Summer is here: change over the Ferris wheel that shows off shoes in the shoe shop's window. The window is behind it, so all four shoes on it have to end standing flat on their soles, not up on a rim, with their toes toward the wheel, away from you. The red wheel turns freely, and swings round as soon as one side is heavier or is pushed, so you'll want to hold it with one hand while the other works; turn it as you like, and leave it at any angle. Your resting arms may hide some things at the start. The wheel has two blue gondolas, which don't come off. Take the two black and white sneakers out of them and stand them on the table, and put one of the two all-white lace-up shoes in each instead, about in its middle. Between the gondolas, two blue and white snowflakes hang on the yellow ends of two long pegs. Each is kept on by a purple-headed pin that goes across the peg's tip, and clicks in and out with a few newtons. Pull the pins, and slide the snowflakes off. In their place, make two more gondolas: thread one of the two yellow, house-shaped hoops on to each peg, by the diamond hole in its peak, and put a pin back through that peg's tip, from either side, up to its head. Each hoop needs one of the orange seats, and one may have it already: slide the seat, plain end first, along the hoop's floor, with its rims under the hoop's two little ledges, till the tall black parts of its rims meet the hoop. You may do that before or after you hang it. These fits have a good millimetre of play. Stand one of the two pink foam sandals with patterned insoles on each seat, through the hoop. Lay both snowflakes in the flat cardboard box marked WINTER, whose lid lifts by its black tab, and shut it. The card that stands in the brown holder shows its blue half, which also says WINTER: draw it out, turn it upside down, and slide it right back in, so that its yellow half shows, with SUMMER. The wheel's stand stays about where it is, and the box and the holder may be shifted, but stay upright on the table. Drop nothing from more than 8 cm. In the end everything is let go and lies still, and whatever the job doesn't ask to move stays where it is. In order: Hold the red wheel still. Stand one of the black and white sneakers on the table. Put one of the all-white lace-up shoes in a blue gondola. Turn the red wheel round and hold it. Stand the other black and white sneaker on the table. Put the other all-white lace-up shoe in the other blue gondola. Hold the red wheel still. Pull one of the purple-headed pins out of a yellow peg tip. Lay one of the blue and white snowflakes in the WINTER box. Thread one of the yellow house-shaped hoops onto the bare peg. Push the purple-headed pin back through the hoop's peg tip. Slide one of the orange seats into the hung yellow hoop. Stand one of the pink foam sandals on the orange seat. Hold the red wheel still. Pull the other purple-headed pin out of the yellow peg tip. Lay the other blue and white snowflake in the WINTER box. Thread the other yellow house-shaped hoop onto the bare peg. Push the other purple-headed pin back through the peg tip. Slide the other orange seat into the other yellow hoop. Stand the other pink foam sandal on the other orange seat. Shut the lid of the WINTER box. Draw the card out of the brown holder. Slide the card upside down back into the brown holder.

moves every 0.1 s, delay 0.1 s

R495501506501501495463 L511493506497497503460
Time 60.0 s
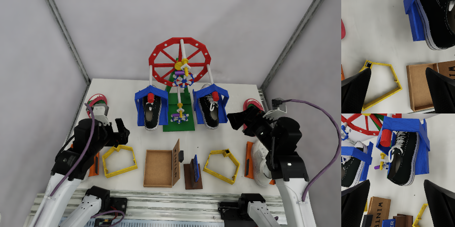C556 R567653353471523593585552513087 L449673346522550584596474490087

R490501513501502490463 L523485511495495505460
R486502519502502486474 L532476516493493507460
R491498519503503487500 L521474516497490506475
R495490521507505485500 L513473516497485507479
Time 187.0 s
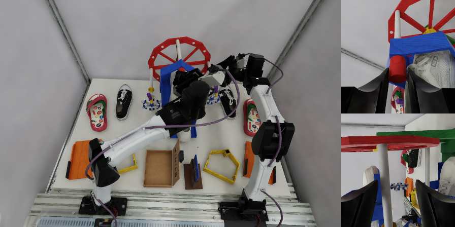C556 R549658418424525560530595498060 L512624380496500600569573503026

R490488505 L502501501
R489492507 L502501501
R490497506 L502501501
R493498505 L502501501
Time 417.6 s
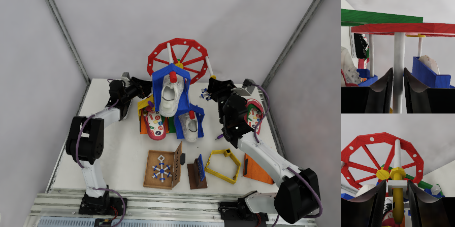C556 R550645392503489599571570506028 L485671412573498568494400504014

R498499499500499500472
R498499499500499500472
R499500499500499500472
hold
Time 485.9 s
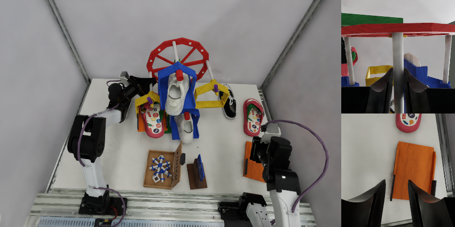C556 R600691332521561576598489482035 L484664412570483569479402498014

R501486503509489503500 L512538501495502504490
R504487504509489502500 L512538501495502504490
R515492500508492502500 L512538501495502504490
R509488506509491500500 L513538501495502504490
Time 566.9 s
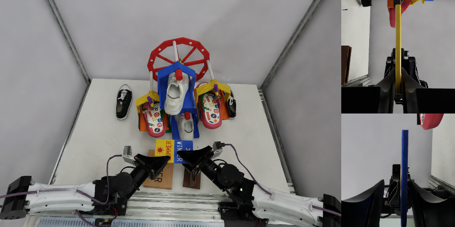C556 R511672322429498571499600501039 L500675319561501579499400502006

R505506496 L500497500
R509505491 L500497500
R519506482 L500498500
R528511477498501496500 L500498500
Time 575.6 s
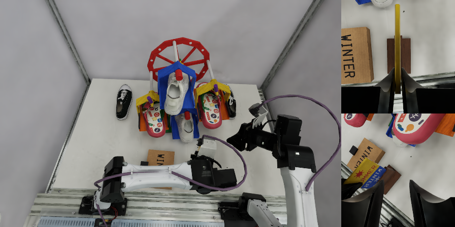C556 R561665336440551561579531553039 L531689315510568573599501485006

L499504497506499497495
L499503497506498497495
L499502497506498497495
L499502498505498497495
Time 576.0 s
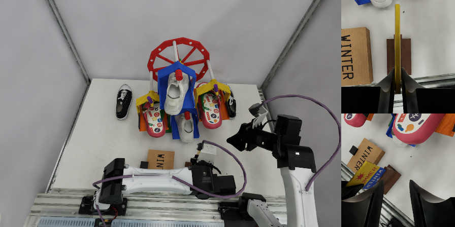C556 R561665336440551561579531553039 L531691314510564576599502485006

L499504498504498497495
L499505499503498497495
L500505500502499497495
L500505500502499497495
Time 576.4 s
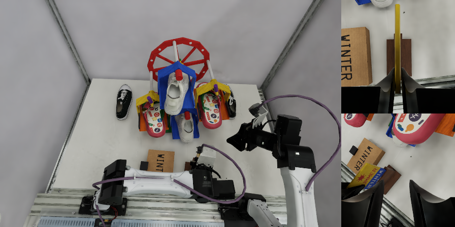C556 R561665336440551561579531553039 L531694314510562578599502485006

L500505500501499497495
L500504499501499497495
L500504499501499497495
L500505499501499497495
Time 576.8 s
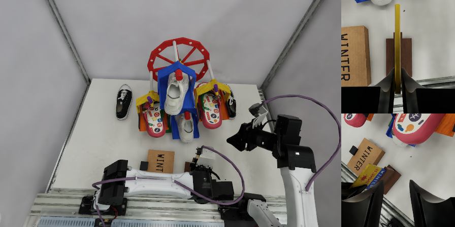C556 R562665336440551561579531553039 L531696314510562578599502486006

L500505499501499497495
L500506500501499497495
L500506500501499497495
L500507500
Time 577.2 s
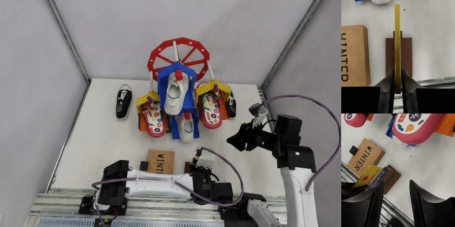C556 R562665336440551561579531553039 L531698313511561578599502485006

L500507500
L501508500
L501508500
L501509500
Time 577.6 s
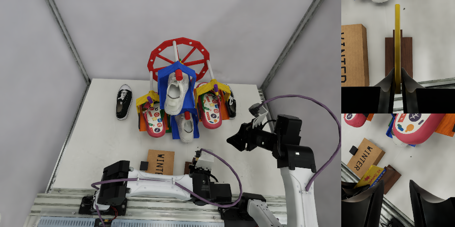C556 R562665336440551561579531553039 L531700313511561579599501485006

L501510499
L501510499
L501511499
L501511499
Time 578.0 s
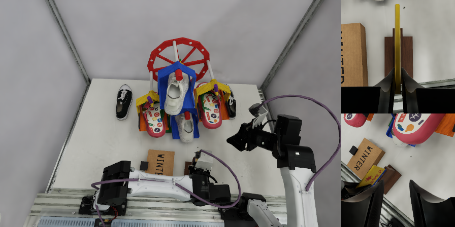C556 R562665336440551561579531553039 L531702314511561579599501485006

L501512499
L501512499
L501513499
L501513499
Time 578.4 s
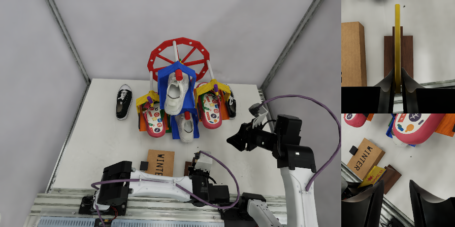C556 R562665336440551561579531553039 L531705314511560579599501485006

L501511499
L501508499
L501507499
L501506499
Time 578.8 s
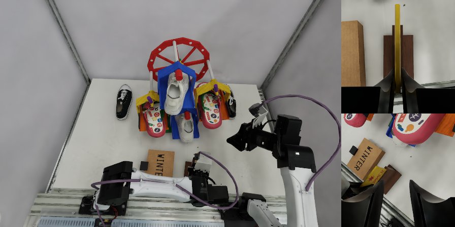C556 R562665336440551561579531553039 L531706314511560579599500485006

L501506499
L501506499
L501506499
L501506499
L501505499
L501505499
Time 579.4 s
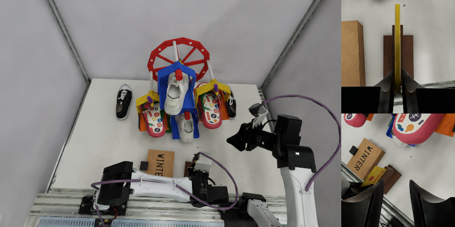C556 R562665336440551561579531553039 L531706314512559580599500486006

L501505499
L501505498
L502504498
L502504498
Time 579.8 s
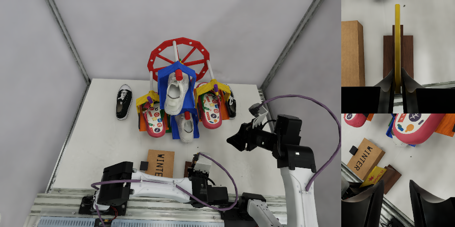C556 R562665336440551561579531553039 L531706314512559580599500486006

L502504498
L502503498498500500540
L502501499499500500540
L501498498499500500539
L497495499501500501507
L494486489
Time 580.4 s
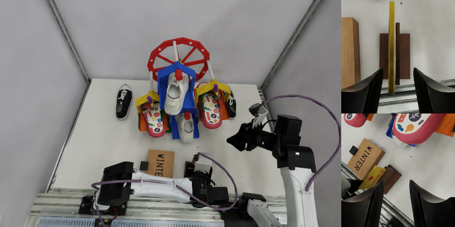C556 R562665336440551561579531553039 L532707313513561578599496487049

L492477479502500503500
L485469474502500503500
L478462473503501504500
L463464487503500505500
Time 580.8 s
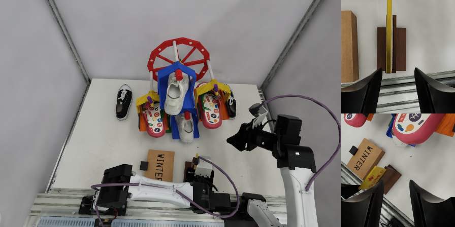C556 R562665336440551561579531553039 L533703305515561578599493486049

L451461500504499505500
L449457508504499503500
L455463509504499503500
L461470508504500504500
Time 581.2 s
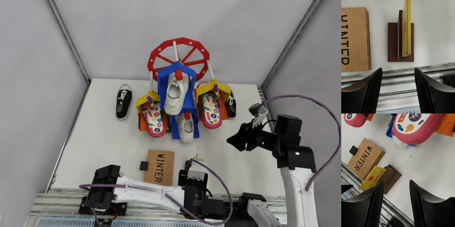C556 R562665336440551561579531553039 L523695303515561577599492487049

L465479508504500506500
L465482508504501507500
L468480508504501506500
L471479508504501505500
